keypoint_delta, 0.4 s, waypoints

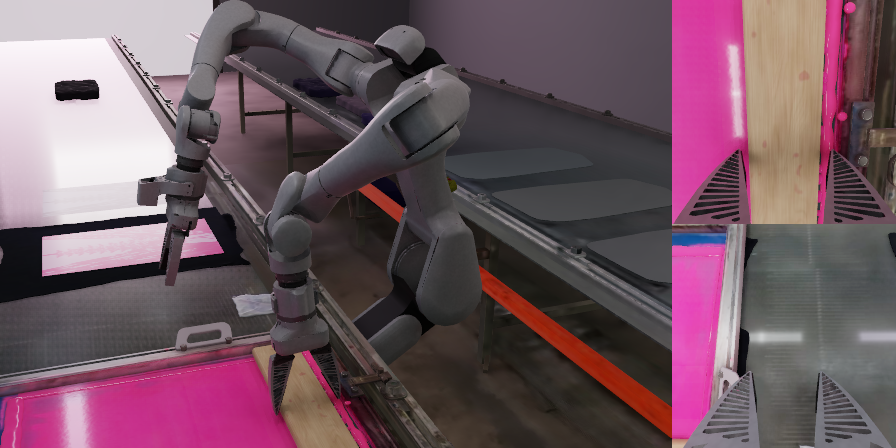R -372 679 1554, -24 97 -8, -33 0 94, 82. L -55 797 1230, 9 100 -3, 94 -8 32, 108. Base. Camera 833, 0 34 94, 100 0 0

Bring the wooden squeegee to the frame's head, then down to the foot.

R500500500502500496498500504 L500504500494501497505500502 B500500500
